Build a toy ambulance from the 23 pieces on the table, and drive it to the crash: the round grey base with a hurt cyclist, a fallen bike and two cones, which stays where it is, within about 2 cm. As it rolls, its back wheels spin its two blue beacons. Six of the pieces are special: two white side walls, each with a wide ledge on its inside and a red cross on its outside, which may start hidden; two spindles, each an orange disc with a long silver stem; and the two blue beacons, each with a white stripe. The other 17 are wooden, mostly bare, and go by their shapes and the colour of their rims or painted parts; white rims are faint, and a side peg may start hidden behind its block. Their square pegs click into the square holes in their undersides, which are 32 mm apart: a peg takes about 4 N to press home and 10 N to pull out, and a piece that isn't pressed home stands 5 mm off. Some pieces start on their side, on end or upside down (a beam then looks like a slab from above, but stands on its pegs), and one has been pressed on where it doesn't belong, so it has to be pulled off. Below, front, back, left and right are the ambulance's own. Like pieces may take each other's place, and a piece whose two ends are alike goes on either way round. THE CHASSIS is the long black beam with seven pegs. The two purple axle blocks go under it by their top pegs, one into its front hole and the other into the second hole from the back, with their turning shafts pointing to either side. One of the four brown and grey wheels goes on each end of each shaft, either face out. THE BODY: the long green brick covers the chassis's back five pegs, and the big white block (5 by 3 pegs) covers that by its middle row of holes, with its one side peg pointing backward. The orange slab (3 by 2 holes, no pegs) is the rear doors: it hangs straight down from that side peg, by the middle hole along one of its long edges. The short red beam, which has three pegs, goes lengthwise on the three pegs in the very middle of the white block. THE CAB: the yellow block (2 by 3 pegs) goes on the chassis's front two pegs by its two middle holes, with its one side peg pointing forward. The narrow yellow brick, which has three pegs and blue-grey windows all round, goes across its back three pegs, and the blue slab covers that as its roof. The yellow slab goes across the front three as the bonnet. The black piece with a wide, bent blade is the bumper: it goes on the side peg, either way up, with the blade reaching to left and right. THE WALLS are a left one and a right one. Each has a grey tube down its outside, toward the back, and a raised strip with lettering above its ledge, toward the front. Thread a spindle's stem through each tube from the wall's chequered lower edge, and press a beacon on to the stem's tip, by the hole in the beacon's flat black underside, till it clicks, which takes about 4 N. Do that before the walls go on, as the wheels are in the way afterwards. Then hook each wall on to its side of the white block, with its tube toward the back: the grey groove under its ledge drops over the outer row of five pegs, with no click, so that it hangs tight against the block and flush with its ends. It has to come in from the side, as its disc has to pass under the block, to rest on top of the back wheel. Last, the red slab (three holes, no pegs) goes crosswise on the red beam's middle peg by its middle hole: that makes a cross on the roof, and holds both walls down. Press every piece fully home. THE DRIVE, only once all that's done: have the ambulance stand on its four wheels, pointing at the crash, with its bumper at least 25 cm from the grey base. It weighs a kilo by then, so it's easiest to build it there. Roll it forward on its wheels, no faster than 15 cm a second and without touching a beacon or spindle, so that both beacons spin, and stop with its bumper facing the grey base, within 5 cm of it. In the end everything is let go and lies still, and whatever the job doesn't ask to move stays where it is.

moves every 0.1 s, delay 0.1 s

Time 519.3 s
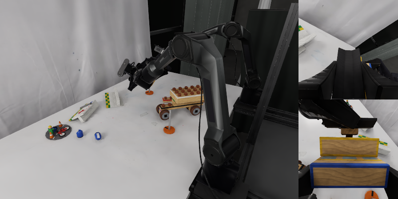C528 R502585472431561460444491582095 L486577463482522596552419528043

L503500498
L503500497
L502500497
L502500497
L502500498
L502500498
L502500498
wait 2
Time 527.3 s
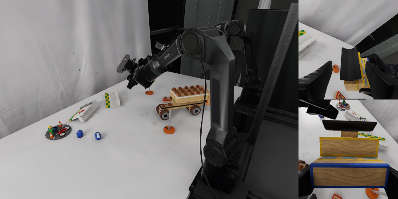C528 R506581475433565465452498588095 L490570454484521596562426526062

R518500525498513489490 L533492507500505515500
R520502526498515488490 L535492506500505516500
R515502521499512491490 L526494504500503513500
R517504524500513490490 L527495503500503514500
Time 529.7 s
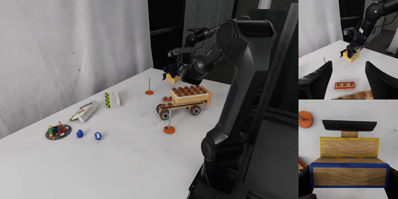C528 R545602516473595518560502580095 L538565453498517599600497503062

R504520508
R504517508
R504515508
R504515508
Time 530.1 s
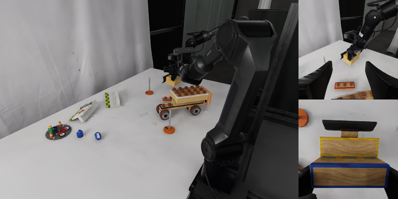C528 R545607516473595518561502580095 L538565453498517599600497503062

R504515508502501498490
R504514507
R505511507
R504508507
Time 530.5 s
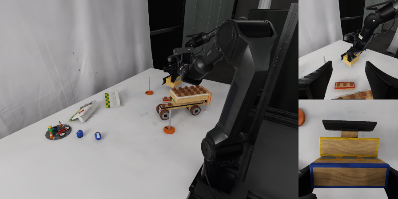C528 R545610517474595519562502579095 L538565453498517599600497503062

R504507507
R504506507
R504506506
R504506506
R503505505
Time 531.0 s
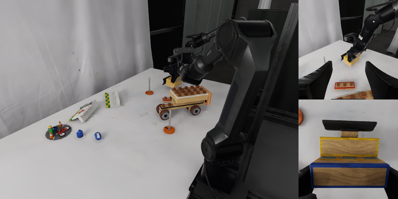C528 R546611517474595519561500579095 L538565453498517599600497503062

R502504504
R501502502
hold
hold
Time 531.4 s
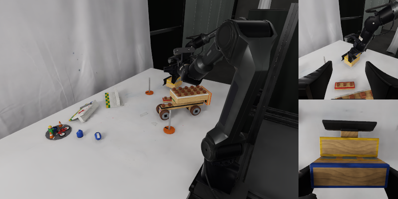C528 R546612518475595520561499579095 L538565453498517599600497503062

hold
R500504500
R500508500
R500510500
R501510500
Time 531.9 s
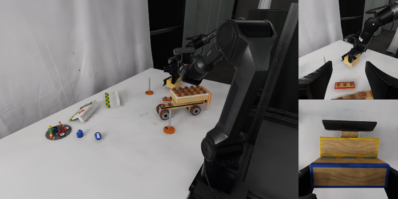C528 R546613518475595520561499579095 L538565453498517599600497503062

R501509500
R500509501
R500508501
R500505501
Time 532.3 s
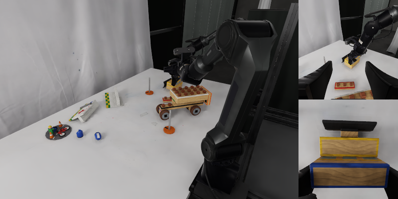C528 R547616518475595520561499579095 L538565453498517599600497503062

R500502500
hold
hold
R500500500500500500514
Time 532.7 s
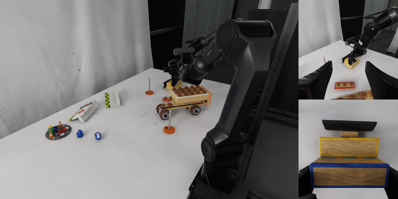C528 R547617518475595520561499579095 L538565453498517599600497503062

R500500500500500500506
R500500500500500500505
hold
hold
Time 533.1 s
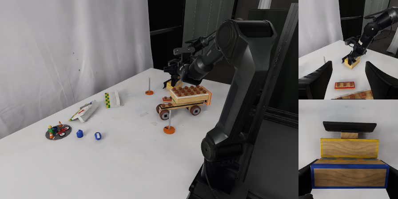C528 R546617519474594521561500579099 L538565453498517599600497503062

hold
R503488496
R504475494
R506457492
R506444491
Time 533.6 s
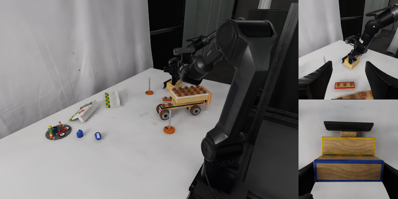C528 R548611518475594521562499579099 L538565453498517599600497503062

R504461493
R502483495
R499502496
R498508497
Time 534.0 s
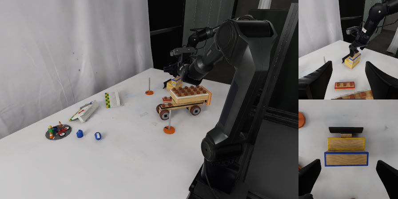C528 R549601518474594522562499578099 L538565453498517599600497503062

R498508497
R497507496
R498506496
R498505496
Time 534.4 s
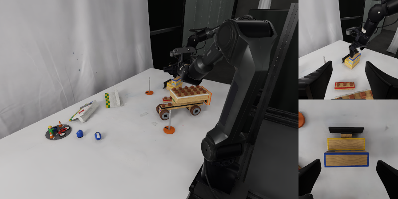C528 R548602518475594522562499578099 L538565453498517599600497503062

R498505496
R498505496
R499504496
R499503497
R500502498
hold
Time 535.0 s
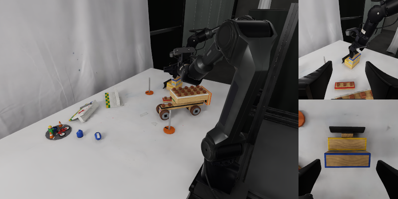C528 R548603518475594521562499579099 L538565453498517599600497503062

hold
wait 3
R499503500
R499506500500499500500
R499508501
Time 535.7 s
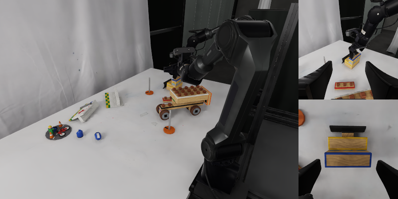C528 R548604518475595521561499579099 L538565453498517599600497503062

R499509501
R499506501499499500500
R499503501
hold
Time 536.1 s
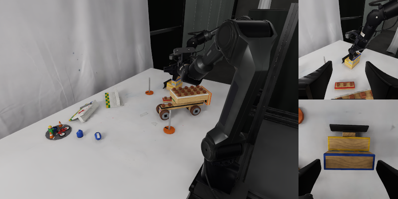C528 R548606517475595519560500580099 L538565453498517599600497503062

hold
R500499502
R500499502
R500499502
R500499502
R500499502
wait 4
R500499501501500501500
R500499502
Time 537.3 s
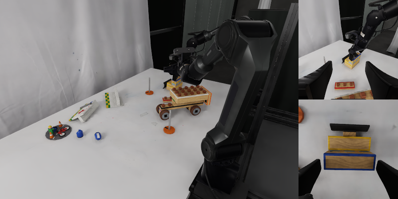C528 R548607517475595519560500580099 L538565453498517599600497503062

R500500502
hold
hold
hold
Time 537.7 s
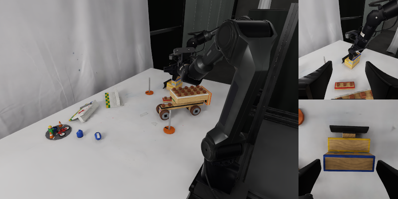C528 R547606518474594520560500580099 L538565453498517599600497503062

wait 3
R500507500
R499513500
R498517501
R499518501
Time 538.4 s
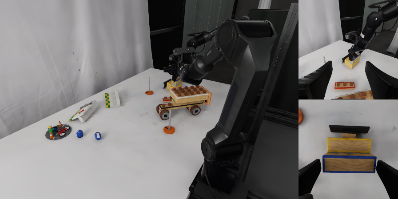C528 R547609518473594520560500580099 L538565453498517599600497503062

R499515501499501499500
R499513501
R499511502
R499511502
